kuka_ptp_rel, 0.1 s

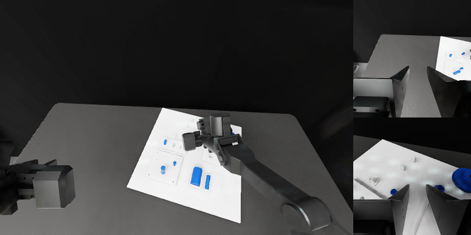R joints 13 129 91 -4 0 0, 580 -121 47, 72 17 -67, 22 -97 0, 28. L joints 1 71 73 -44 0 1, 356 257 270, 76 2 -65, 1 -100 -1, 32. Camera 234 16 581, 62 -6 -78, -2 -100 6

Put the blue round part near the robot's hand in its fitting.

R: PTP_REL {A1 -1.20, A2 0.01, A3 -1.46, A4 3.09, A5 -0.10, A6 0.05}
R: GRIP(28.6)
L: GRIP(31.7)
